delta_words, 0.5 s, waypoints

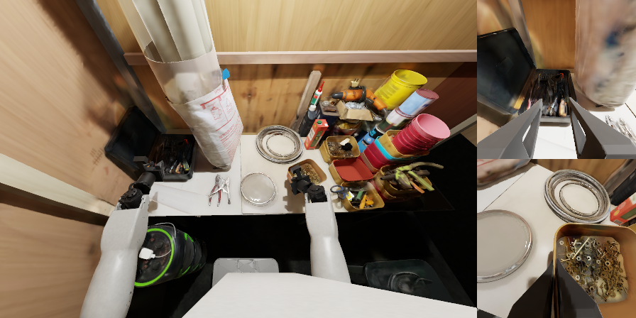R 298 751 374, -15 70 70, 91 -18 38, 4. L -384 604 386, -3 31 95, 100 0 3, 44. Base. Head 0 56. Camera 872, 0 83 56, 100 0 0

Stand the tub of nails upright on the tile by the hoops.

R left 24 down 44 near 8 tipnear 1 close 4 L open 1 B500500500 E500500
